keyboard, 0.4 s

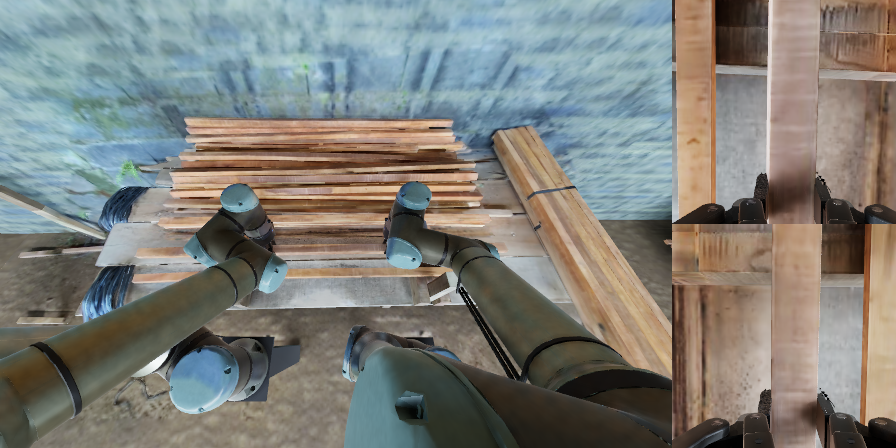R 183 703 297, 0 100 0, 2 0 -100, 32. L -228 704 291, 0 100 0, -2 0 100, 32. Camera 826, 0 87 49, 100 0 0

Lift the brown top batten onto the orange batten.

R> f8 s4 x32 L> f8 s4 x32
